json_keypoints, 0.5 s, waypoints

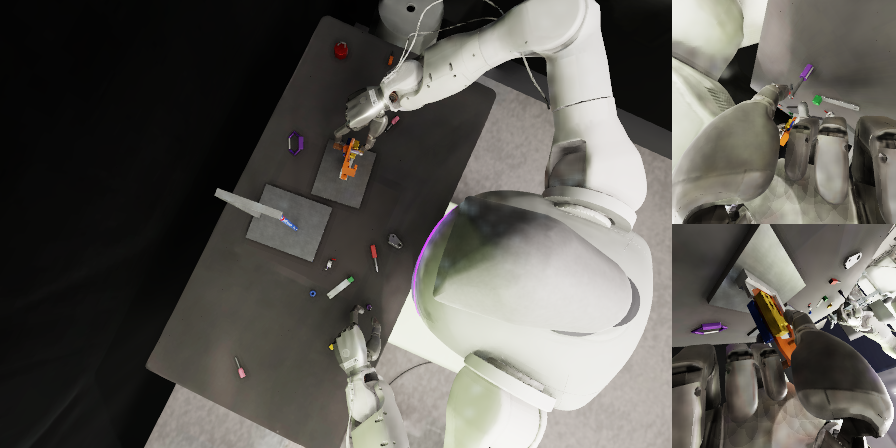R 443 -195 109, -3 51 -86, -99 -13 -4, 45, tips -57 -59 202, -54 -112 201, -29 -70 100, -9 -76 95, 8 -85 85. L 201 208 66, -10 -62 -78, 99 -12 -3, 25, tips -45 80 193, -44 113 193, -23 78 97, -4 79 90, 17 85 83. Camera 347 107 1089, 4 -9 -100, -90 -44 0
{"right": {"points": [447.1, -256.1, 212.4, 475.2, -190.6, 110.6, 411.2, -198.8, 108.1], "thumb": [-56.9, -59.1, 201.8], "index": [-53.7, -112.5, 201.3], "middle": [-29.2, -70.3, 100.1], "ring": [-9.1, -75.6, 95.2], "little": [8.5, -85.0, 84.8]}, "left": {"points": [212.5, 282.5, 159.7, 223.0, 205.3, 65.7, 178.0, 210.7, 67.2], "thumb": [-45.5, 79.8, 193.4], "index": [-43.6, 113.0, 193.5], "middle": [-23.5, 77.7, 97.1], "ring": [-3.7, 78.7, 90.5], "little": [16.5, 85.3, 83.2]}}

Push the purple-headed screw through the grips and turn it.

{"right": {"points": [447.0, -256.1, 212.4, 476.2, -190.4, 110.7, 410.1, -198.9, 108.1], "thumb": [-56.9, -59.2, 201.7], "index": [-53.6, -112.3, 201.3]}, "left": {"points": [211.3, 261.9, 111.7, 220.2, 184.2, 17.7, 173.4, 190.9, 19.7]}}
